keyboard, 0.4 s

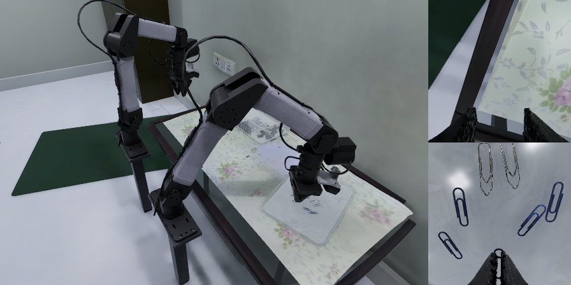R 258 600 527, -2 100 1, 1 1 -100, 6. L -145 506 1057, 0 100 0, 78 0 -62, 36. Camera 631, 0 59 80, 100 0 0

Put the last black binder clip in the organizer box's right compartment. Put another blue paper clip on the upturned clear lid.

R> x6 L> x1
